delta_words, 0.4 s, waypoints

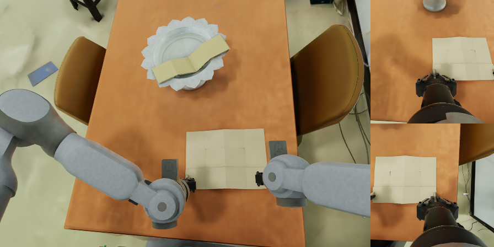R 116 834 128, 1 99 14, 100 0 -3, 9. L -150 835 135, 1 95 31, 100 0 -2, 9. Camera 849, -17 91 38, 98 18 0

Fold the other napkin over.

R right 1 up 4 near 1 close 9 L left 1 up 4 close 9
